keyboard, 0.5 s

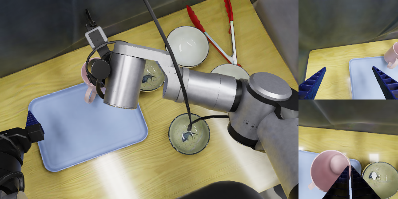R -107 893 323, -27 87 42, 86 2 51, 6. L -325 791 158, -22 60 77, 96 2 27, 103. Camera 1014, 0 97 25, 100 0 0

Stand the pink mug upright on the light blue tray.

R> a12 r1 s16 q20 x6
